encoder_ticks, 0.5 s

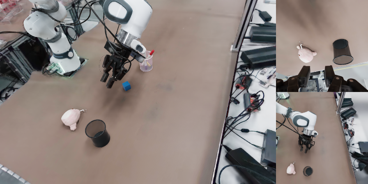R joints -1 12 -3 -118 -40 105 -47, 474 -199 200, -33 -60 -73, 89 -46 -2, 30. Camera 902 -625 751, -36 57 -74, 90 43 -11
2038,2186,2011,703,1594,3243,1516,30

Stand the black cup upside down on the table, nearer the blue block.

2042,2238,1961,680,1362,3221,1559,30
